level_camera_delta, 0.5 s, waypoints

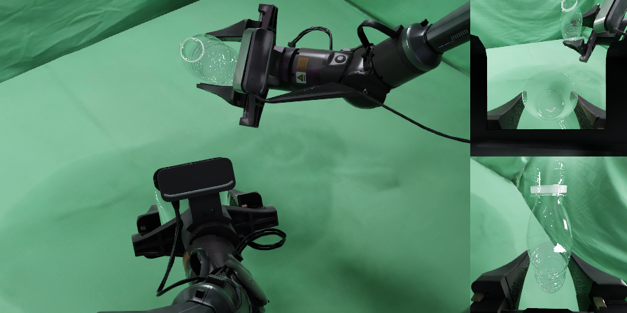R -30 646 767, -88 23 41, 16 -67 72, 60. L -48 687 544, -21 49 85, 97 -2 25, 88. Camera 810, 0 74 67, 100 0 0

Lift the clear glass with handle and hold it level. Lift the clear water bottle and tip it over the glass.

R504469477536488484460 L508477529503511503459
